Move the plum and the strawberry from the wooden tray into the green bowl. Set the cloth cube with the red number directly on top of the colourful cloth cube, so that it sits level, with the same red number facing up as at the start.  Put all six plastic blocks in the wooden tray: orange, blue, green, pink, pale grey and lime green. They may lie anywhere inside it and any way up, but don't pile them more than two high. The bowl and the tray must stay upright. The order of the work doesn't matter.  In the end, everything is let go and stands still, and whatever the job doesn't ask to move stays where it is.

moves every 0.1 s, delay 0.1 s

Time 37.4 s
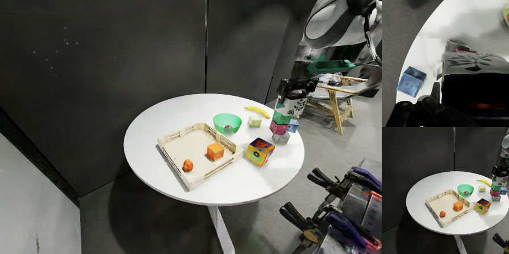C534 R605569387500600499401500487086e629438291

R500498500500500500460
R500497500500500500460
R501496500500500500460
R501496500500500500460
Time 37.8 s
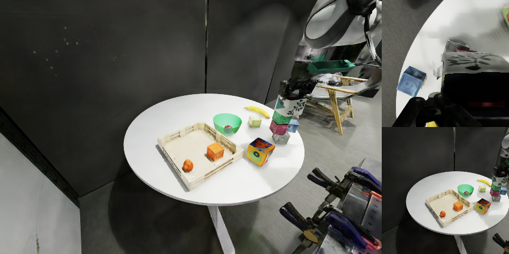C534 R605568387500600500401500487069e629438291

R501482500500500500460
R500468500
R488458489500494500490
R477451477500489499490
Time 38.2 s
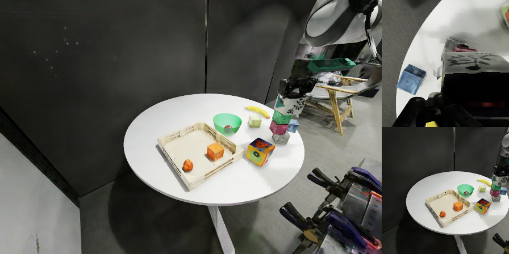C534 R604566388499600500401499486069e630438289

R469463467499485498490
R465477462499483498490
R468492460499483497490
R472505460499483497490
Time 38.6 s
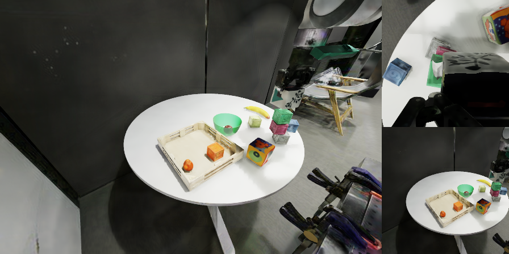C534 R593557381497600500404497473069e632436283

R474512462500484497490
R474514466501485497490
R474517469502485498490
R474520471502486498490
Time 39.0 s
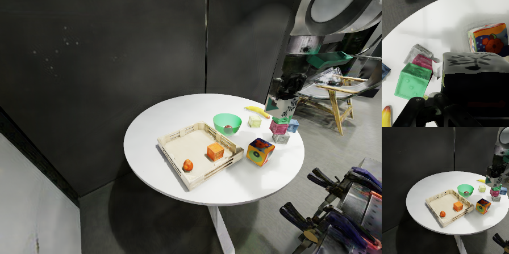C534 R584561371498600498409498459069e631435281

R476522474502486498490
R477528477502487498490
R478533480501488498490
R481534483501489498490
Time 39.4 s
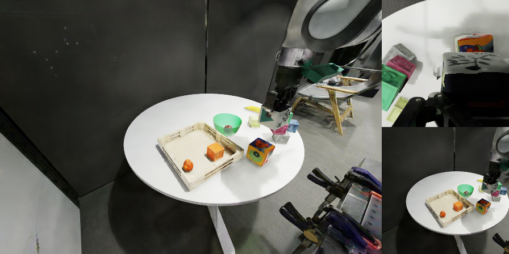C534 R576568363498600499415498447069e628436281

R484535487501491498490
R487532490501493499490
R490528493501495499490
R493523495500497499490
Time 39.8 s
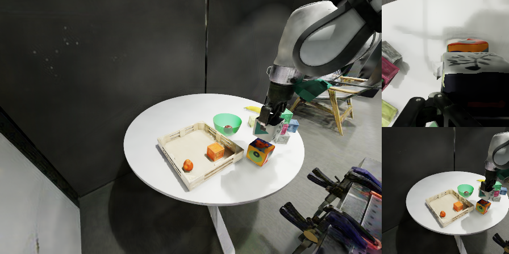C534 R571579358500600500420499440069e623438285

R494518497
R495514498
R495510499
R495508499
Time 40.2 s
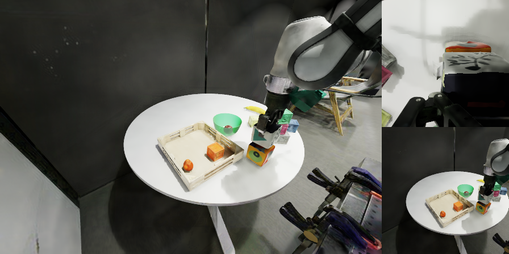C534 R571585358500600500421500439069e620439289

R495508499
R495507499
R495508499
R495508499
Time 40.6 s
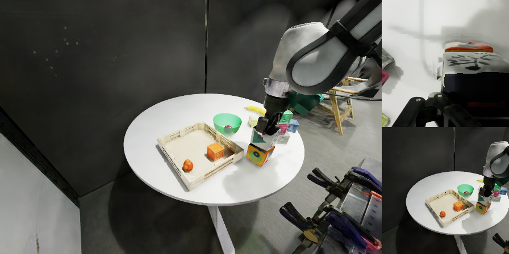C534 R571587358500600500421500439069e618440290

R495505499
R495503499
R495501500
R495499500
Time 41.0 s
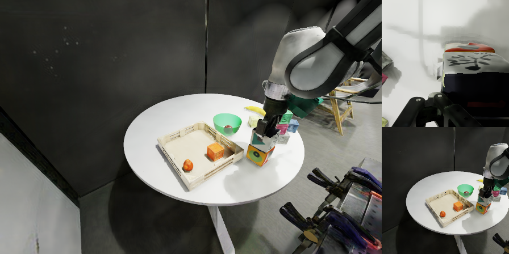C534 R571589357500600500421500439069e617441291

R495499500
R495499500
R495499500
R496499500
R497499501
hold
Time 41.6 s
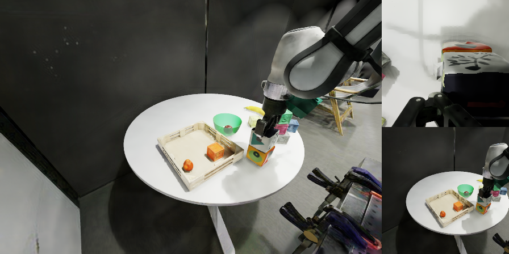C534 R569589357500600500421500439069e617441291

hold
R502501501
R502501500
hold
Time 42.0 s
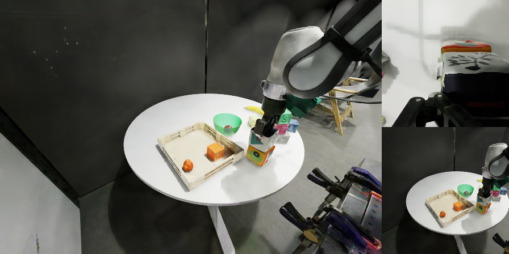C534 R569589357500600500421500439069e617441291

hold
hold
hold
R500499499500500500519
R501498500500500500519
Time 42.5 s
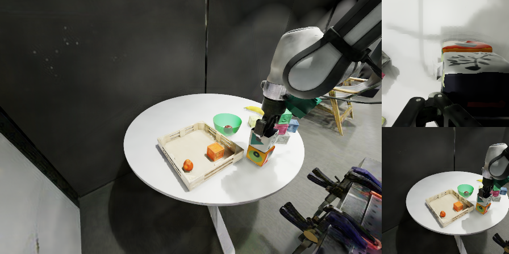C534 R569589357500600500421500439069e617441291

R501497500500500500519
R501497500500500500512
R501483499
R501470498
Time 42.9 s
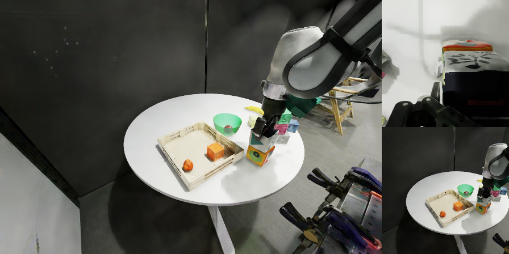C534 R569589358500600500421500439088e617441291

R509454505500505500500
R518441513500510500500
R529447520500515500500
R536458525501518499500
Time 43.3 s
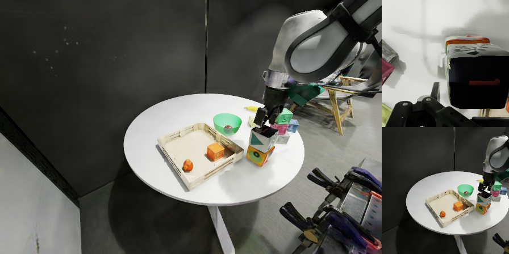C534 R570579361499600499418499442088e621439287

R537472525501518499500
R539483526500519498500
R539489528500520498500
R537491528500519498500
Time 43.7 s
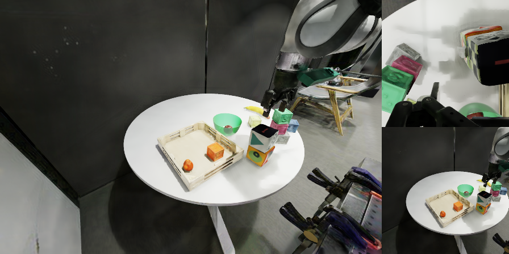C534 R580570369498600500410498457088e627437285

R537494531500519498500
R537497532500520498500
R533500530499519498500
R530503528499518498500
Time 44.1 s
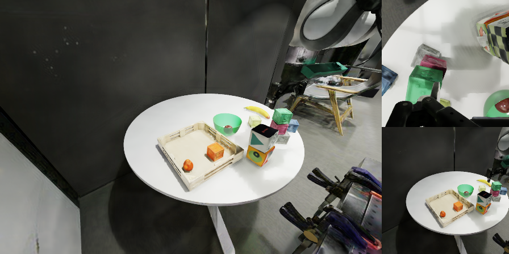C534 R590568378498600501403498474088e628437286

R525505525499516498500
R521505521499514498500
R518506518499513499500
R515506515499511499500
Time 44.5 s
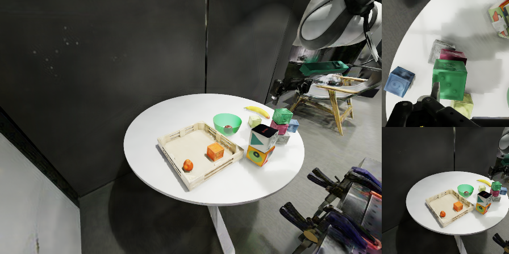C534 R597569386499600501401499488088e628438290

R513505512499510499500
R510504509499508499500
R509504507499507499500
R509504506499506499500
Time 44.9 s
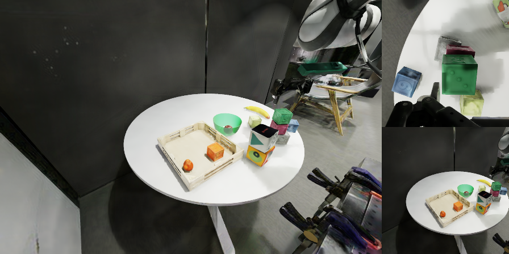C534 R600570389499600501400500495088e627439293

R509505506499506499500
R509506506499505500500
R508507505499505500500
R506506504499504500500
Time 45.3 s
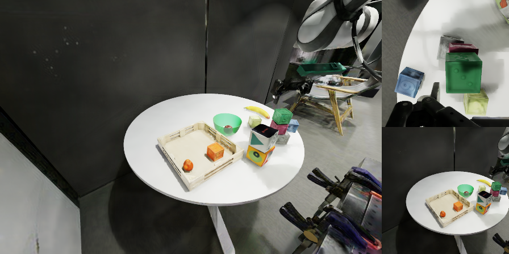C534 R602571390500600501400500498088e626440294

R505504503
R504503503
R504502502
R504502502
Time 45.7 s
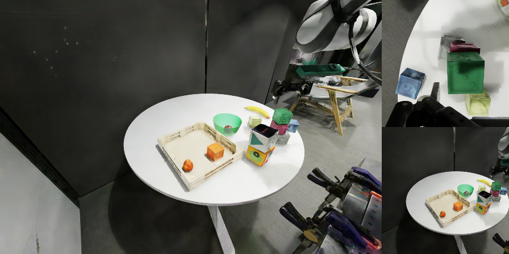C534 R602572391500600500400500499088e626440295

R504501502
R503501502
hold
hold
hold
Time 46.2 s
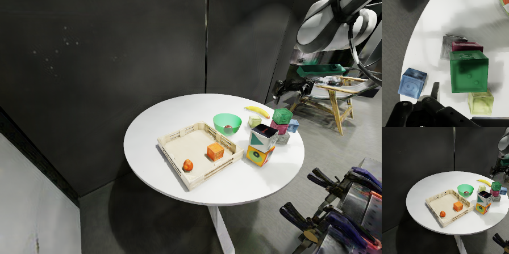C534 R604572391499600500400499500088e626441295

hold
hold
hold
hold
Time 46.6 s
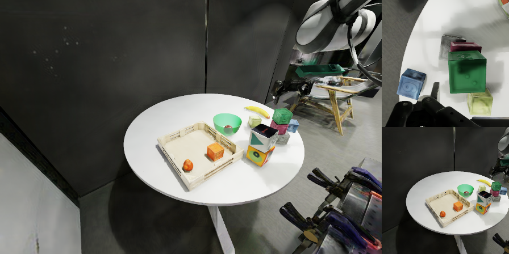C534 R603572391499600500400499501088e626441296

hold
R502510498500497499492
R503519498500495499492
R503524498500494499494
R503525499501494500500
R502523501502495500500
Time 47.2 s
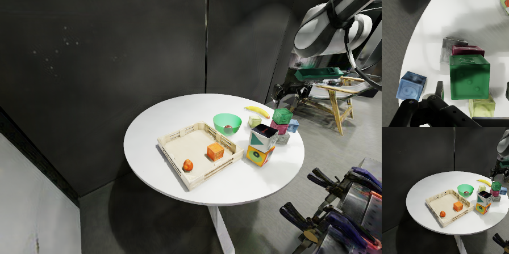C534 R603576390501600498400501499080e625442297

R501519501502496501500
R500514501502496502500
R500511501502497502500
R500510501502497502500
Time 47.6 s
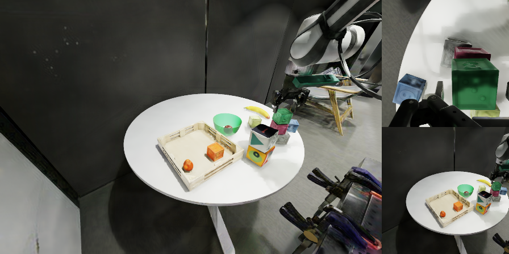C534 R604581390502600498400502498080e623444300

R500510501502497502500
R500510501502497502500
R500511501502497502500
R500508501502497502500
